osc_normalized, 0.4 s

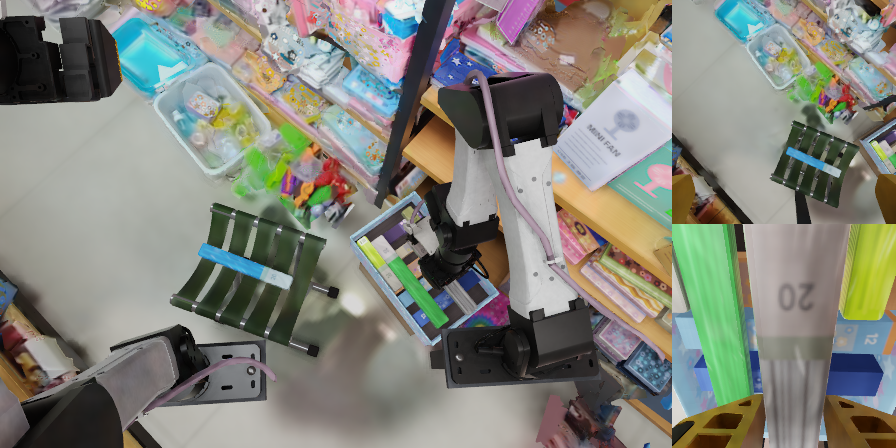R 168 -196 -249, -10 -3 -99, 55 -83 -3, 28. L 275 277 326, 52 1 -85, 0 -100 -1, 93. Camera -2 27 704, 28 -2 -96, -6 -100 0

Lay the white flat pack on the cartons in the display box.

[0.005, 0.002, 0.000, 0.000, 0.000, 0.000, 0.51, 0.000, 0.000, 0.000, 0.000, 0.000, 0.000, -1.00]
